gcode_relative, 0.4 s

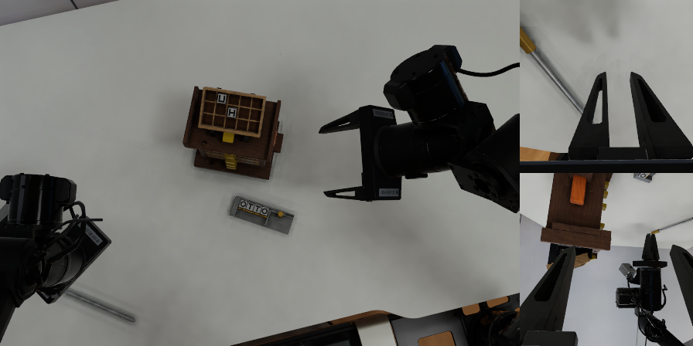R 288 -104 160, 20 64 -74, -98 19 -10, 76. L 257 241 50, 7 -9 -99, 53 -84 11, 21. Camera 160 20 839, 19 -5 -98, -24 -97 0

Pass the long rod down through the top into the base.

T1 G91 G1 X0.0 Y0.0 Z0.0 A0.0 B0.0 C0.0 S76.3
T2 G91 G1 X-4.7 Y38.3 Z3.2 A-0.2 B5.4 C9.2 S21.3
